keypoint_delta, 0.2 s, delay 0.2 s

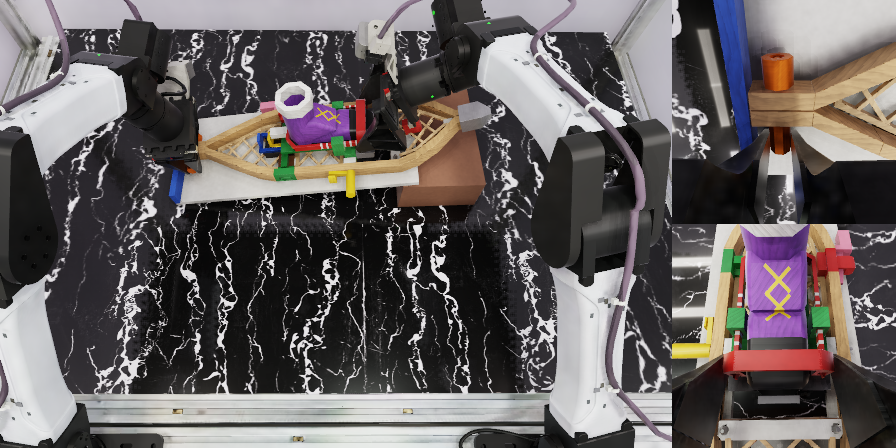R 50 610 483, -87 50 2, 1 -1 100, 82. L -229 692 457, 17 94 29, 98 -17 -1, 15. Camera 724, 1 89 45, 100 -1 0

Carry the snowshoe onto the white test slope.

R500495497502501513501503487 L497503499484504497514498496
